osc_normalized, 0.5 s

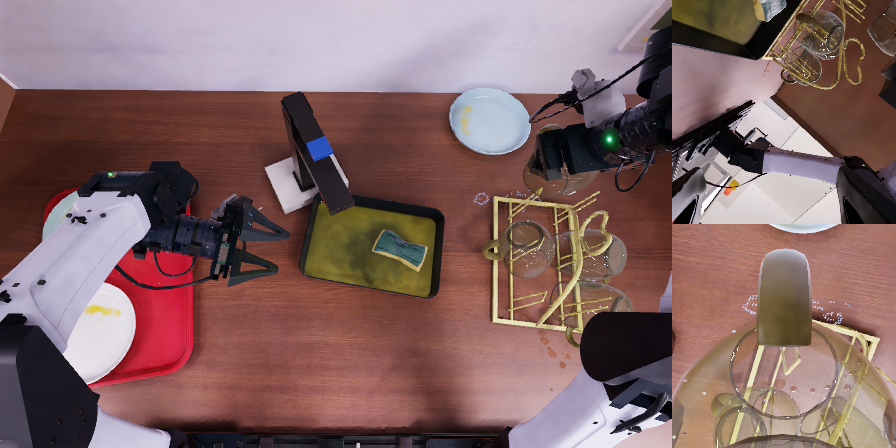R 446 -352 222, 26 1 -97, 16 -99 4, 93. L 306 96 177, -8 -93 -36, 53 -34 78, 65. Camera 149 -1 707, 36 1 -93, 2 -100 0

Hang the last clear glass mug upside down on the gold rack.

[0.002, 0.002, 0.001, 0.006, 0.007, 0.005, -0.08, 0.000, 0.000, 0.000, 0.000, 0.000, 0.000, -0.39]
